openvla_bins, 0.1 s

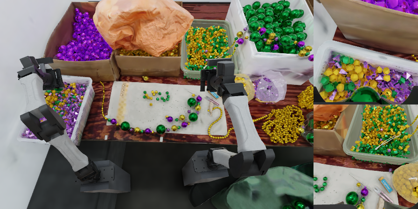R 259 -93 861, -4 -36 93, 100 -7 1, 73. L -545 -92 971, -5 -8 100, 99 -14 3, 51. Camera 958, -2 -46 -89

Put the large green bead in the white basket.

128 128 128 128 128 128 251 127 129 130 129 128 127 36
